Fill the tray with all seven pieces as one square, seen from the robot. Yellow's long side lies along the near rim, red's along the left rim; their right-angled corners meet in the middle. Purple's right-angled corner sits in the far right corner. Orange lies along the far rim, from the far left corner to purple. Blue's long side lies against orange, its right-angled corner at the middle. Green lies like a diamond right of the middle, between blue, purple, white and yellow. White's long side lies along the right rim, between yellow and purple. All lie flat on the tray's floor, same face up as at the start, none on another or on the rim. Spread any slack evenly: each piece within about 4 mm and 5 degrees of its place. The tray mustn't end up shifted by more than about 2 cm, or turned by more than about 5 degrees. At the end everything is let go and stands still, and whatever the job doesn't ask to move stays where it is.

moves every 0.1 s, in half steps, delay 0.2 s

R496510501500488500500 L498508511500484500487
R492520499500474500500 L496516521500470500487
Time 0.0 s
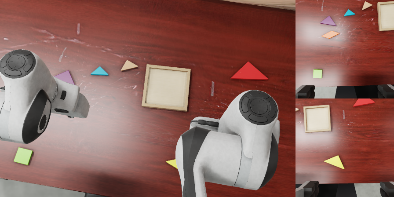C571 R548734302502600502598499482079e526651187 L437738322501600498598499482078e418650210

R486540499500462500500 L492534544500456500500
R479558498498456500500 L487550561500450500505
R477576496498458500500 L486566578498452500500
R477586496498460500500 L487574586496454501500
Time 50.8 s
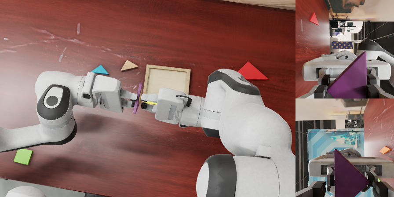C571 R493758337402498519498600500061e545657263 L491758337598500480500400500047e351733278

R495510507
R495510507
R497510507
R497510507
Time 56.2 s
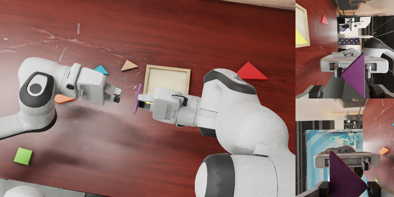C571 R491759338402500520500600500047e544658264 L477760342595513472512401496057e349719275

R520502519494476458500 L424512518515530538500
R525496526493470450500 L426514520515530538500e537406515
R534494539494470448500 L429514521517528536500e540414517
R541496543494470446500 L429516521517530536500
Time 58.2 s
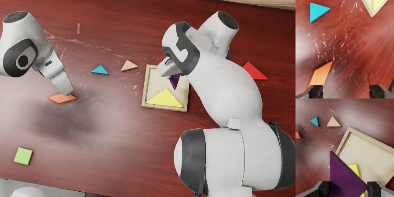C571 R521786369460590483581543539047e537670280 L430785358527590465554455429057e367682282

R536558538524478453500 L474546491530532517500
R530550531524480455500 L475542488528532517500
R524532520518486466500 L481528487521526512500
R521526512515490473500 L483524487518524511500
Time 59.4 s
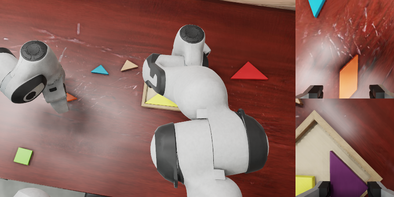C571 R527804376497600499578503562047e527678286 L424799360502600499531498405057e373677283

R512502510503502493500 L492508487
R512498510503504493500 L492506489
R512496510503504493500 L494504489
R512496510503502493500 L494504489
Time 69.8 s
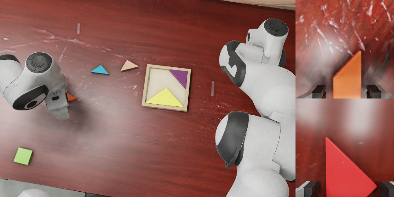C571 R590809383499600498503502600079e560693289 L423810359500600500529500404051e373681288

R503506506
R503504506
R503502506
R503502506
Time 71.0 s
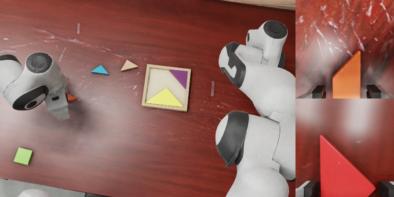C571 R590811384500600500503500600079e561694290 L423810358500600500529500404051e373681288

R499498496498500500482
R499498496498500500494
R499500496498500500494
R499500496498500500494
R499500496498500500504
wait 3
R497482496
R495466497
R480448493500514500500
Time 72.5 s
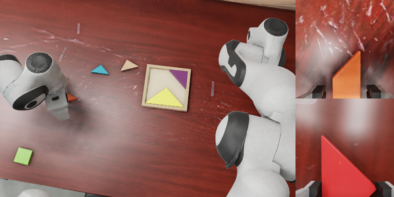C571 R588807384500600500509500600067e560691289 L423810358500600500529500404051e373681288

R417460479500540502500
R416466477502544502500
R433474480502540502500
R427474481504542499500
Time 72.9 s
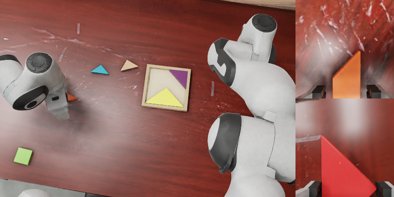C571 R577801383499600499527501596067e555684287 L423810358500600500529500404051e373681288

R421474482504546499500
R434476486506540499500
R426476483506542499500
R421478482506546501500
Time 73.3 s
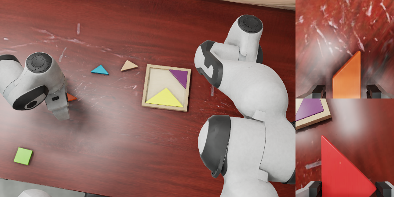C571 R566799380498600498544503590067e549680286 L423810358500600500529500404051e373681288

R434480484506540501500
R428480483506542501500
R422480484506546499500
R434480486506542499500
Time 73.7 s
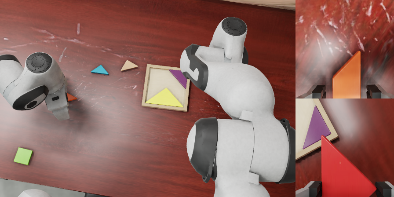C571 R554798378498600499559502581067e543677285 L423810358500600500529500404051e373681288

R426482485506542499500
R422482484508546501500
R437484487508540501500
R430484487508542501500
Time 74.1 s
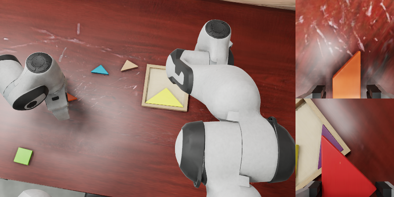C571 R543797376498600499572502569067e538674283 L423810358500600500529500404051e373681288

R424486486506546501500
R437486487506542501500
R428488487506546501500
R422488486508550501500
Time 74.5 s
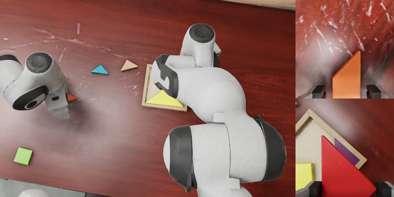C571 R532797374498600500584501555067e532673282 L423810358500600500529500404051e373681288

R443488490508540501500
R441490491508542501500
R448490491506544501500
R460490495506540501500
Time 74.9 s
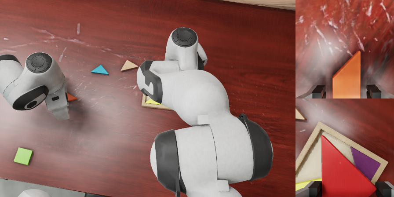C571 R521798372499600501592501539067e526672281 L423810358500600500529500404051e373681288

R462490495508542501500
R465492496508542501500
R469494498508540501500
R478492500506530501500
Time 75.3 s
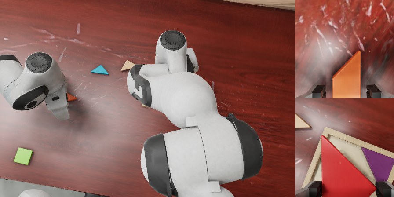C571 R514799370499600502597500523067e522672281 L423810358500600500529500404051e373681288

R480494502506530501500
R484496503508532501500
R484500503508536501500
R485502505508534501500
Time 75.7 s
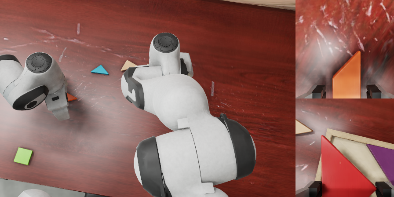C571 R510799369500600502599500510067e519672280 L423810358500600500528500404051e373681288

R487506505508534501500
R489510508508534501500
R494510509506526501500
R496508511506518501500
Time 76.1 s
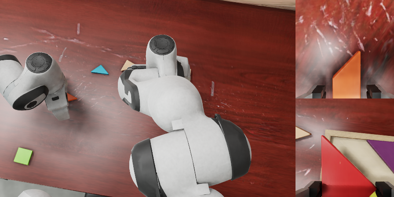C571 R508800368501600503600499497067e517672280 L423810358500600500528500404051e373681288

R498504513506514501500
R499500514508512501500
R499500514508510501500
R499500514508510501500
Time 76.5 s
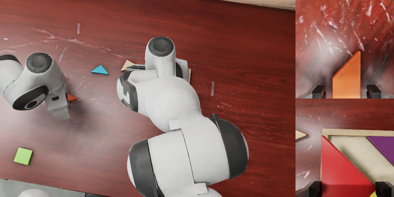C571 R508801367501600502600499491067e516672280 L423810358500600500528500404051e373681288

R498500511506508499500
R497502507
R497502505
hold
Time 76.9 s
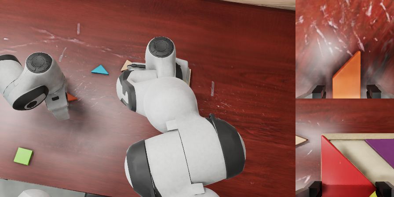C571 R508801369501600505599500488067e515673280 L423810358500600500528500404051e373681288

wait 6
R501508504
R501518504
R501526506
R501528506
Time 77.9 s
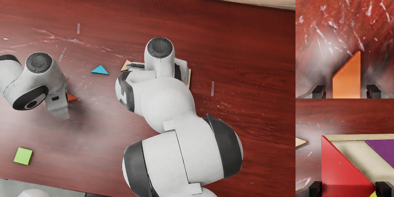C571 R508801369502600506599499486067e514673280 L423810358500600500528500404051e373681288

R499526506
R499520506
R499514506
R497510505
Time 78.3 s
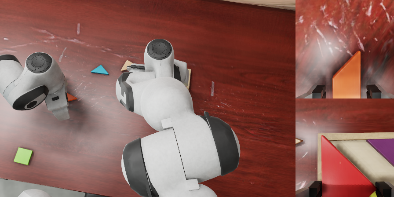C571 R508805370502600506599498486067e513676282 L423810358500600500528500404051e373681288

R497510505
R498510502
R498510502
R498510502
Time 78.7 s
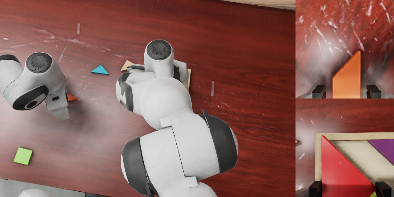C571 R508806370503600506599498486067e513677283 L423810358500600500528500404051e373681288

R496508503
R496506503
R496504503
R496504503
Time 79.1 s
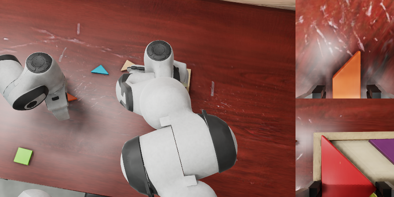C571 R508808370503600506599498486067e513678283 L423810358500600500528500404051e373681288

R496502501
hold
hold
hold
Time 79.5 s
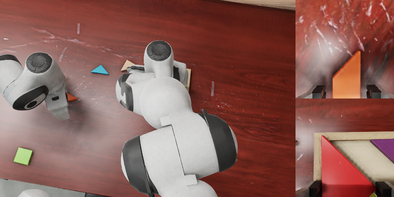C571 R508808370502600506599499486067e513678283 L423810358500600500528500404051e373681288

hold
hold
hold
R500500498
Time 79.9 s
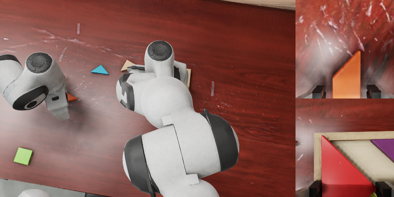C571 R508808370501600506599500486067e513678284 L423810358500600500528500404051e373681288

R497500496
R497500493
R496500491
R496500489
R496500489
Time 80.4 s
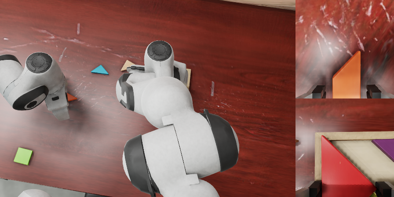C571 R507808370501600506599500487067e513678284 L423810358500600500528500404051e373681288

R498500488
R497500486
R499500486
R499500486
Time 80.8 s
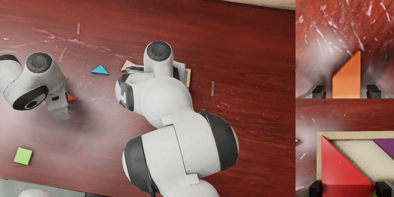C571 R507808370501600506599500487067e513678284 L423810358500600500528500404051e373681288

R499500486
R500500488
R500498488
R498496490
R499494492
R499494492
R499496492
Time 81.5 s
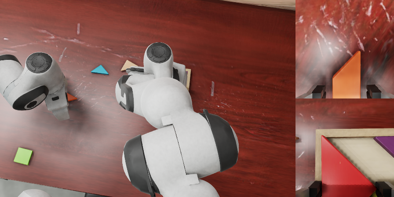C571 R507809369501600506599500487067e513678284 L423810358500600500528500404051e373681288

R501496496
R502494498
R502496502
R503496504
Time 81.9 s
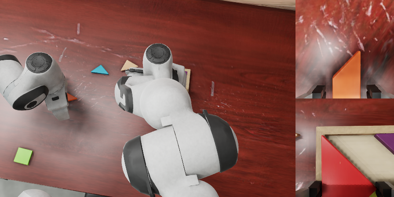C571 R506809368501600506599500487067e513677283 L423810358500600500528500404051e373681288

R503496504
R502498502
hold
hold
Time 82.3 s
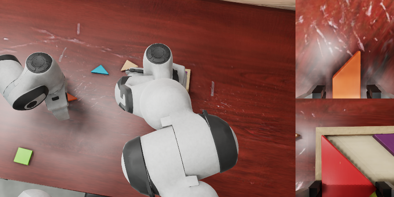C571 R507808368501600506599500487067e513677283 L423810358500600500528500404051e373681288

hold
R498500500
hold
R498500500
R498500498
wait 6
R500500498498498500514 L500498500500500500477
R500500500498498500509 L500498500500500500477
R500500500498498500508 L500498500500500500491
L500500500500500500495
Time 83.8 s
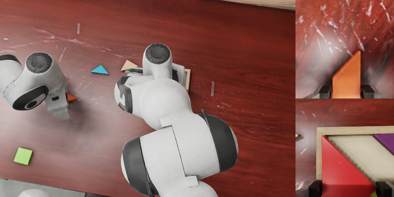C571 R506808368501600506599500487072e513677283 L423810358500600500528500404035e373681288

L500498500500500500495
L500498500500500500495
L500498500500500500505
hold
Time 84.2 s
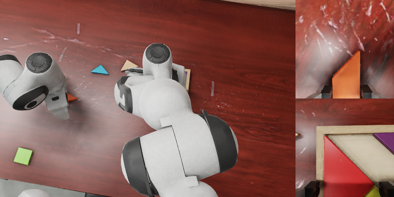C571 R506808368501600505599499487076e513677282 L423810358500600500528500404033e373681288

R502488502500504502500
R504474499500508502500
R513462494500520502500 L502482502
R522452486498532500500 L504466501
R537448471498538500500 L525448505500504500500
R545450459498540500500 L544434508500508500500
R535464461500532500500 L537446501500508500500
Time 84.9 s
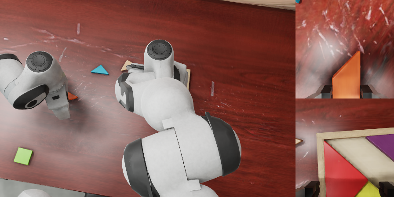C571 R508803368501600505598500479076e514674281 L424808359501600500528500404033e373681288

R535472457500530502500 L549456501500508502500
R536476455500528502500 L559466501500508502500
R540478454498530502500 L570472503500510502500
R546480451500530502500 L583476509500510502500e555478531
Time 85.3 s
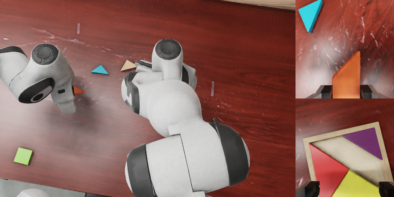C571 R514797364502600504594499465076e516669276 L432800362503600502524501403033e375679287

R548480450500532502500 L588480516500510502500e560482538
R546480451500532502500 L588482522503508504500
R546482451500532502500 L587482529505508503500
R546482451502532502500 L587484531505506503500
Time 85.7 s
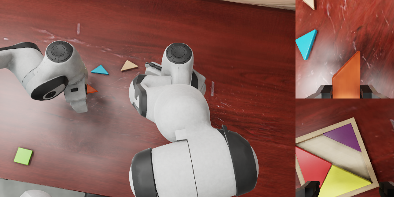C571 R521795359503600502588499453076e518665273 L445798362505600501517501402033e379678291

R546484451502530502500 L585488529503504504500
R546486453502532502500 L589492530502502502500
R546488453505532503500 L593498530502502500500
R547488455505532503500 L595502531500500498500
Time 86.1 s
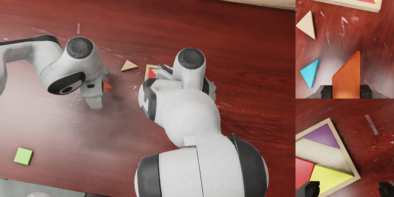C571 R529792352503600500581498442076e520661269 L458795365504600504510503401033e386678297

R548490454505532503500 L597508531500500498500e558526550
R551490456504532501500 L599514530499500496500e560532552
R551490456504532501500 L597518531499500496500
R549492458506532501500 L600520532499502496500
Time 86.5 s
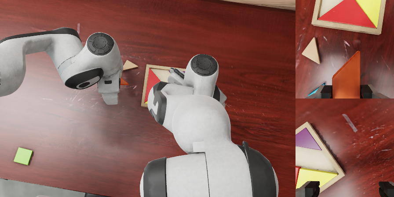C571 R537791346502600499573498432076e523658266 L472793369504600506504506400033e394679302

R548492461506532501500 L600520532497502496500
R546494463507530503500 L600522532497502496500
R544494463507532503500 L600524532497502494500
R544494465507534503500 L600528532499502494500
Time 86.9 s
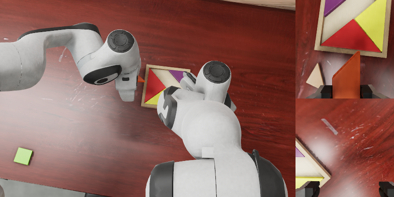C571 R544790340502600498563497423076e525656263 L486793372505600507499507400033e402683308

R539494468506532501500 L589528530499502496500e564546537
R537496471504532501500 L581530530499504496500e563544533
R532496474506532501500 L570530528499504496500
R529496478506530501500 L562528525499506496500
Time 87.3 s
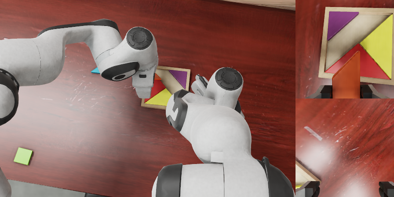C571 R550790336501600498552498415076e527655261 L499795375507599507496507400033e410688313

R521498484506524501500 L545524522
R520498486506524501500 L536526520497504496500
R518498488506524501500 L530528517498504498500
R518498488506524501500 L527528515498506498500
